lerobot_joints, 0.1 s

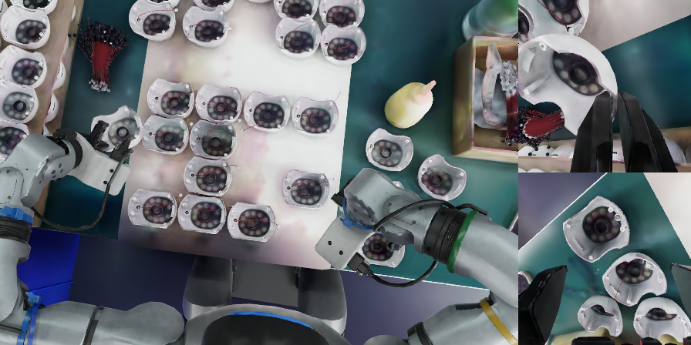R joints -112 -65 105 -31 18 15 79, 188 -143 106, -17 -24 -95, 55 78 -30, 81. L joints -42 102 -49 8 -2 -29 -55, 260 298 87, 28 -14 -95, -86 41 -31, 5. Camera 146 26 853, 14 2 -99, 13 -99 0
{"right_j1.pos": -111.7, "right_j2.pos": -65.3, "right_j3.pos": 104.8, "right_j4.pos": -31.5, "right_j5.pos": 17.6, "right_j6.pos": 14.5, "right_j7.pos": 78.6, "right_grip.pos": 99, "left_j1.pos": -42.1, "left_j2.pos": 101.9, "left_j3.pos": -48.9, "left_j4.pos": 7.9, "left_j5.pos": -2.4, "left_j6.pos": -29.2, "left_j7.pos": -54.9, "left_grip.pos": 6}

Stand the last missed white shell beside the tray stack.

{"right_j1.pos": -111.7, "right_j2.pos": -65.3, "right_j3.pos": 104.8, "right_j4.pos": -31.5, "right_j5.pos": 17.6, "right_j6.pos": 14.5, "right_j7.pos": 78.6, "right_grip.pos": 100, "left_j1.pos": -43.0, "left_j2.pos": 98.6, "left_j3.pos": -52.5, "left_j4.pos": 15.5, "left_j5.pos": -5.8, "left_j6.pos": -17.0, "left_j7.pos": -55.5, "left_grip.pos": 0}
